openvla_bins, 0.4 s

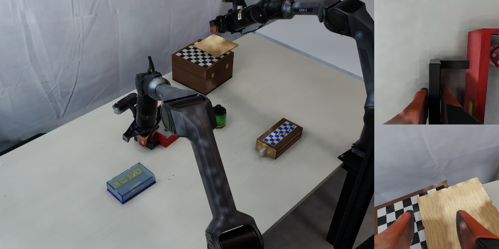R 107 -325 1469, -54 6 84, 83 -15 54, 37. L -127 46 1291, -13 70 70, 64 -49 60, 10. Camera 870, 0 -78 -63

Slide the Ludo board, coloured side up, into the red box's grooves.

142 131 131 115 113 181 92 128 128 128 128 128 128 0
